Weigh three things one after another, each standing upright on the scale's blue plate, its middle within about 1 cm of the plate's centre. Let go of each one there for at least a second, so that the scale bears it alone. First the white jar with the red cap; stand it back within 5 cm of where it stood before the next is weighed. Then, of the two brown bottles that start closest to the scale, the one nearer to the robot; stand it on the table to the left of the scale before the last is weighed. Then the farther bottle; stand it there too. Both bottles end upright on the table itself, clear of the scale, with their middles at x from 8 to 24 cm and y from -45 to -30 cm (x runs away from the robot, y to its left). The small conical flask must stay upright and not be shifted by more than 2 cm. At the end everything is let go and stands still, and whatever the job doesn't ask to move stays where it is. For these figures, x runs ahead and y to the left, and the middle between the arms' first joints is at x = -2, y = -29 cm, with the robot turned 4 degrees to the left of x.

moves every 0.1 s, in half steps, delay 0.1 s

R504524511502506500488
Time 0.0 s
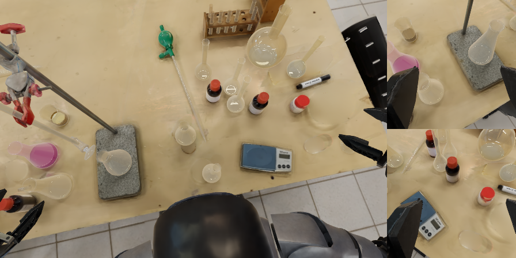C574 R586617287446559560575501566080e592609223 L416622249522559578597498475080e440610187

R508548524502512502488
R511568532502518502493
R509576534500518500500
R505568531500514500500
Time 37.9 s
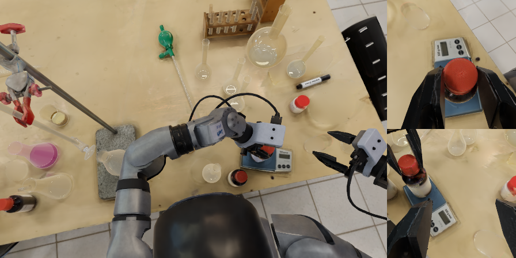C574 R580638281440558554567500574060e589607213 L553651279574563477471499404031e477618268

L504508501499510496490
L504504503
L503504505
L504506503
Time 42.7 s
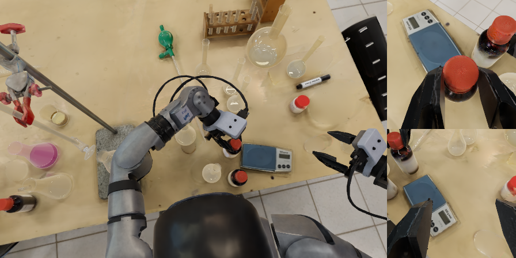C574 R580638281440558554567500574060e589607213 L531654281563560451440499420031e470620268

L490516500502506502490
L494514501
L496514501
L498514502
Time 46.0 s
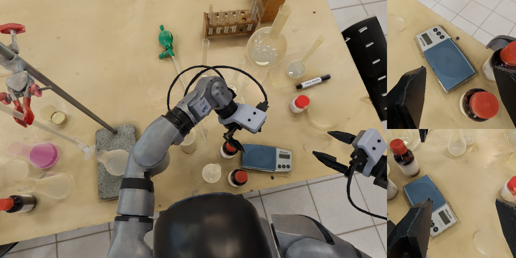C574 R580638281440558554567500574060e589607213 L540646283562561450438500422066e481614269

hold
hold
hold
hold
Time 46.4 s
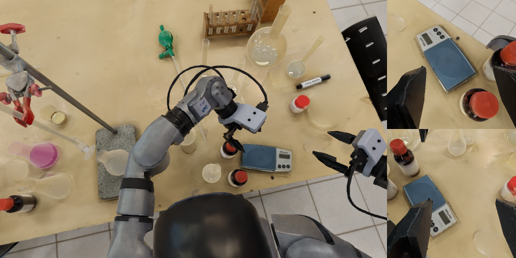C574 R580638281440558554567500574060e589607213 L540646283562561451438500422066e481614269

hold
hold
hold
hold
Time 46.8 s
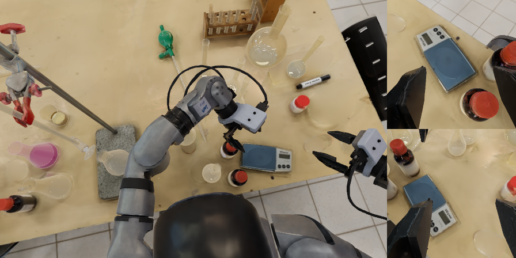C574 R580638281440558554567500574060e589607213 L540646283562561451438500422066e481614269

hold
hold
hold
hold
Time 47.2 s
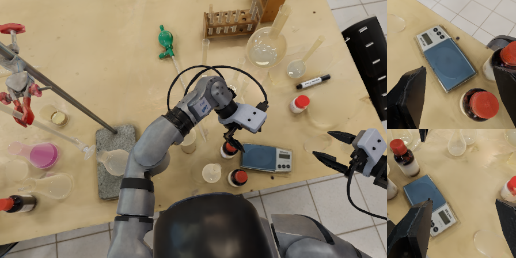C574 R580638281440558554567500574060e589607213 L540646283562561451438500422066e481614269

done
